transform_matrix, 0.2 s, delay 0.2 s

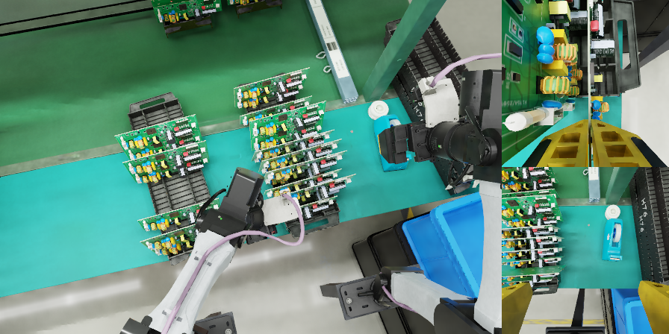R 268 -277 309, 48 0 -88, 0 -100 0, 94. L 225 -12 85, 10 -54 -84, -99 -6 -8, 2. Camera 80 71 939, 30 -7 -95, -23 -97 0
right matrix: 0.880 -0.004 0.475 0.268 -0.006 -1.000 0.002 -0.277 0.475 -0.004 -0.880 0.309; gripper: 0.094
left matrix: 0.005 -0.995 0.100 0.225 -0.839 -0.059 -0.540 -0.012 0.543 -0.081 -0.836 0.085; gripper: 0.002

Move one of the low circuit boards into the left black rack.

right matrix: 0.880 -0.004 0.476 0.268 -0.005 -1.000 0.002 -0.277 0.476 -0.004 -0.880 0.309
left matrix: -0.016 -0.991 0.132 0.221 -0.841 -0.058 -0.538 -0.014 0.540 -0.120 -0.833 0.088; gripper: 0.000
